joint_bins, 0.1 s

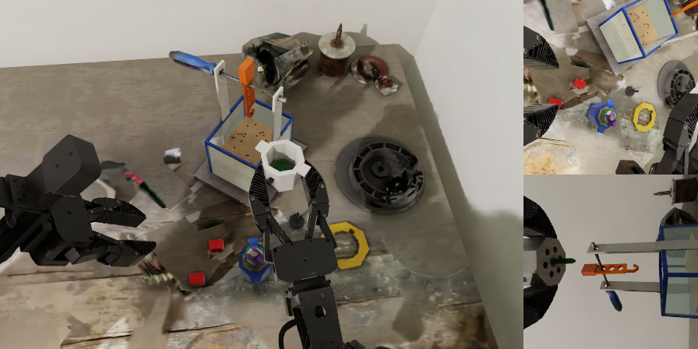R joints -18 -24 62 -119 164 -6 47, 458 77 260, 93 34 17, -34 94 -1, 52. L joints 57 80 65 -139 65 57 -29, 356 272 201, 33 -48 -82, -82 -57 0, 40. Camera 150 59 777, 50 8 -86, 15 -99 0

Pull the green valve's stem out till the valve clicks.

131 130 128 134 127 139 128 27 128 128 128 128 128 128 128 97
